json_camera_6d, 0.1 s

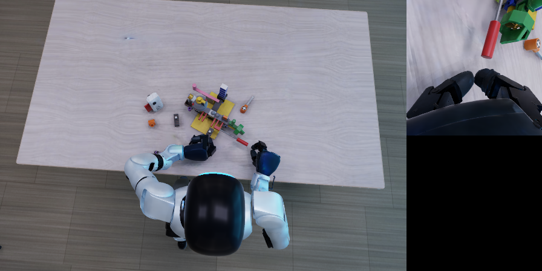R 204 57 975, -29 -35 89, 20 -93 -30, 0, tips -14 88 123, -12 94 122, -51 51 54. L 15 9 979, 39 -71 59, 91 41 -11, 19, tips 1 69 126, 2 94 130, 43 43 56. Camera 996, 0 -23 -97
{"right": {"position": [0.204, 0.057, 0.975], "rotation": [-0.937, -0.090, -0.338, 0.197, -0.934, -0.298], "gripper": 0.000, "thumb": [-0.014, 0.088, 0.123], "index": [-0.012, 0.094, 0.122], "middle": [-0.051, 0.051, 0.054]}, "left": {"position": [0.015, 0.009, 0.979], "rotation": [0.164, -0.575, -0.801, 0.907, 0.408, -0.107], "gripper": 0.019, "thumb": [0.001, 0.069, 0.126], "index": [0.002, 0.094, 0.130], "middle": [0.043, 0.043, 0.056]}}

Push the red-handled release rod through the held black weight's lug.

{"right": {"position": [0.196, 0.059, 0.980], "rotation": [-0.933, -0.089, -0.348, 0.200, -0.933, -0.298], "gripper": 0.000, "thumb": [-0.014, 0.088, 0.122], "index": [-0.012, 0.094, 0.122], "middle": [-0.051, 0.051, 0.053]}, "left": {"position": [0.020, 0.004, 0.981], "rotation": [0.172, -0.578, -0.798, 0.904, 0.414, -0.106], "gripper": 0.000, "thumb": [0.001, 0.069, 0.126], "index": [0.002, 0.094, 0.130], "middle": [0.043, 0.043, 0.056]}}
